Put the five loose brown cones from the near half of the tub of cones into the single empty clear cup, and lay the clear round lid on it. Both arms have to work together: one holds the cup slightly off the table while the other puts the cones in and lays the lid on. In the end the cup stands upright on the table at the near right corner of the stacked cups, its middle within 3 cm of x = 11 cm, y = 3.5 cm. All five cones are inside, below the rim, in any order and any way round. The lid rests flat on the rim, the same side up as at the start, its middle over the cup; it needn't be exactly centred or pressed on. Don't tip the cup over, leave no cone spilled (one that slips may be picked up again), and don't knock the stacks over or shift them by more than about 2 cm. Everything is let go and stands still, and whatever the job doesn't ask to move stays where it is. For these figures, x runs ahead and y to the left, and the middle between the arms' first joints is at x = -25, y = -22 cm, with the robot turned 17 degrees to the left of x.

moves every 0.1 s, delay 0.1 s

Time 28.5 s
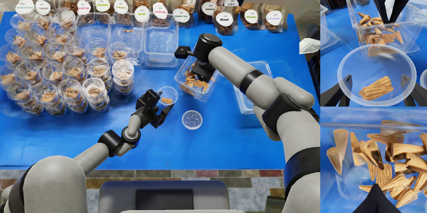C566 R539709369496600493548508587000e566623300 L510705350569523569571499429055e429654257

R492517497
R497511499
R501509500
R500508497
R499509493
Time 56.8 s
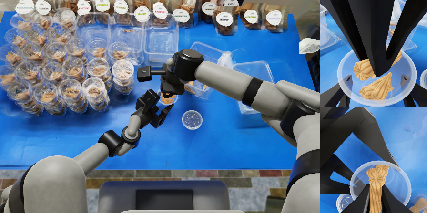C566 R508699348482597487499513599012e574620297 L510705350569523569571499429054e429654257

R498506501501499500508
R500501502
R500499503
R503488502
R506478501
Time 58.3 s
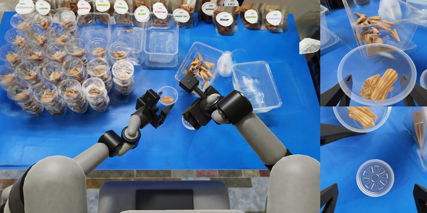C566 R531697334471591531571499571083e590655258 L510705350569523569571499429054e429654257

R512518489503513503500e491516466
R509512494502510502500e497507478
R506504499501505501500
R506502501
R502501501
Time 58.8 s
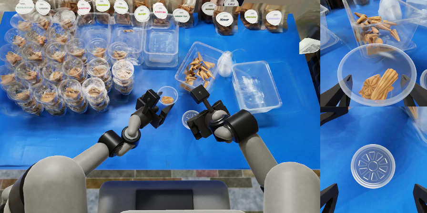C566 R535703330474588539582500557083e585663244 L510705350569523569571499429054e429654257

R502500502
R503500501
R503500501
R503500501
R503500501
R502500501
R502500501
R502500501
hold
R502500501
hold
R502500501
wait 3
R496508504
R492516508
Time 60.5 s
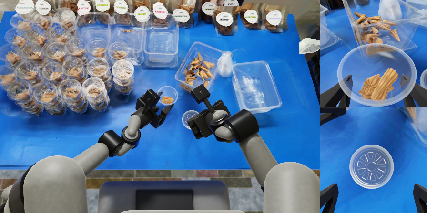C566 R536703331474588539583499556083e585663244 L510705350569523569571499429054e429654257

R488522510
R487521515
R491518512e498499511
R495513507e502497507
R497509503
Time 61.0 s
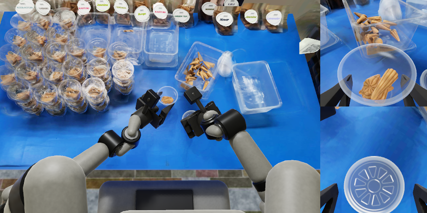C566 R532714335473588539583500556083e583663248 L510705350569523569571499429054e429654257

R499510500
R498507499
R498505499
R498504499500499500495
R499504499500500499495
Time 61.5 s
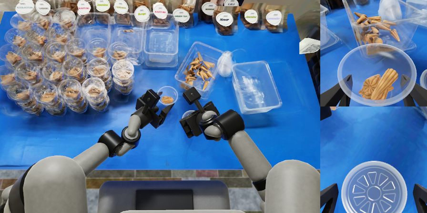C566 R531716336473588540583500556083e583663248 L510705350569523569571499429054e429654257

R500504499500500499492
R500504498500500499492
R500504498500500499492
R500504498499500499492
R500504498499500499492
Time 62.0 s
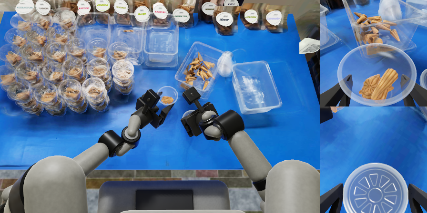C566 R531716336472587540583500556070e583663248 L510705350569523569571499429054e429654257

R500504498499500499492
R501504498499500499495
R501504497499500499495
R500493498499493499506
R499481498499487499500
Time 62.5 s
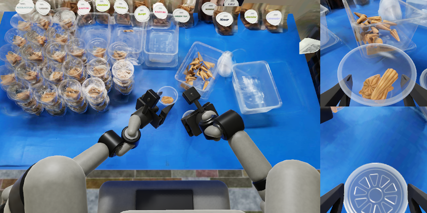C566 R531716336472588540582500557068e585661250 L510705350569523569571499429054e429654257

R499464501500479498500
R497452504501474498500e543446536
R497453506501469498500e543431541
R499456511503467498500
R498466513502466497500
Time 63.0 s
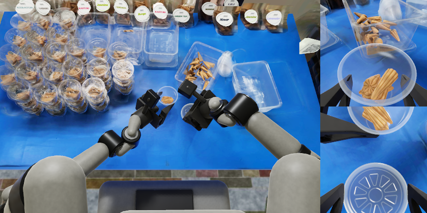C566 R527699335458588524551501586068e600641263 L510705350569523569571499429054e429654257

R499475515502466496500
R494482515502466498500
R492484516502466499500
R491490515501466498500
R485490514501465499500
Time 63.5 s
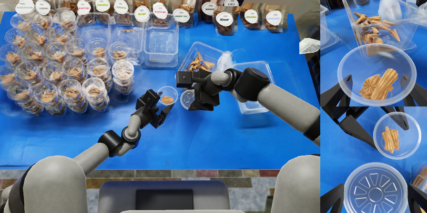C566 R526689342454589498493499600068e602622275 L510705350569523569571499429054e429654257

R481491518501466499500
R479493521501468499500
R475496523502474500500
R473498523502479501500
R475506509501488500500e473500520
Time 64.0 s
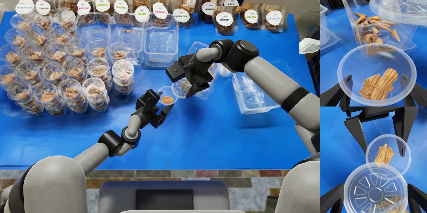C566 R518688350462589476444499583068e590624288 L510705350569523569571499429054e429654257

R478513497500495500500e485497511
R484512493
R490512495
R492507496
R495505496
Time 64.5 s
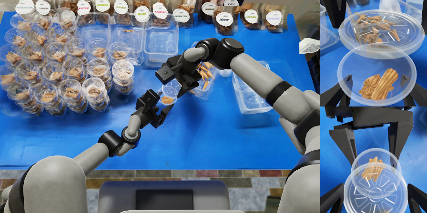C566 R512692350464589473438498578068e583624292 L510705350569523569571499429054e429654257

R498503499
R498502499
R498502499
R499502499
R499503499
R498502499
R498502499
R498503499
R498502499
R499502499
R499503499
R498502499
R498502499
R499502499
R499503499
R498502499
R498502499
R498503499
R498502499
R499502499
R499503499
R498502499
R498502499
R495507497
R491512495
R489515493
R490515493
